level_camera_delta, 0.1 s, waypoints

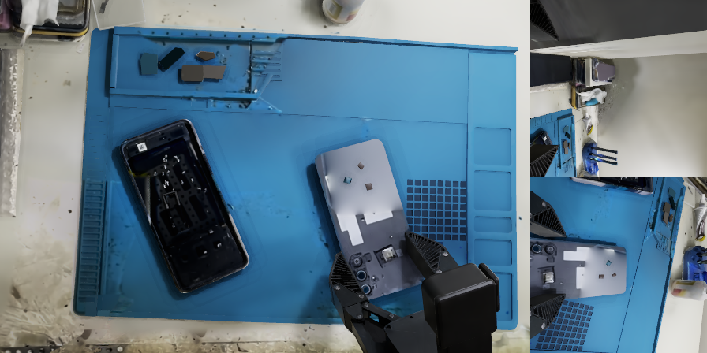R 153 685 4, -21 76 61, 96 4 29, 67. L -227 499 -46, 12 27 95, 99 -3 -12, 108. Camera 709, 6 99 11, 100 -6 0

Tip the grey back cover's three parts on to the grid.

R512504482499501500490
